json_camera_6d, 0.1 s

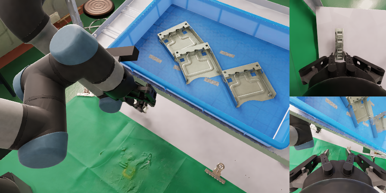R -11 14 670, 44 39 81, 88 2 -48, 59. L -8 45 1099, -4 57 82, 56 -67 49, 28. Camera 846, 0 -59 -80
{"right": {"position": [-0.011, 0.014, 0.670], "rotation": [0.200, -0.922, 0.333, 0.877, 0.017, -0.480], "gripper": 0.059}, "left": {"position": [-0.008, 0.045, 1.099], "rotation": [-0.824, -0.482, 0.296, 0.565, -0.666, 0.487], "gripper": 0.028}}

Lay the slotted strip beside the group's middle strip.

{"right": {"position": [-0.010, 0.014, 0.670], "rotation": [0.199, -0.922, 0.333, 0.877, 0.016, -0.480], "gripper": 0.059}, "left": {"position": [-0.010, 0.046, 1.099], "rotation": [-0.825, -0.484, 0.293, 0.564, -0.666, 0.489], "gripper": 0.000}}
